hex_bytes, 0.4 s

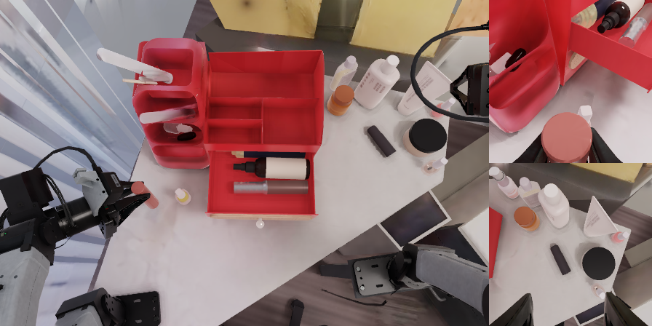R 345 477 262, -5 87 50, 99 -2 12, 49. L -201 665 139, 77 43 46, 55 -11 -83, 25. Camera 798, 0 96 28, 100 0 0

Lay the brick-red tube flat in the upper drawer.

800800800800800800825B1F95488F5F954E90DCC9
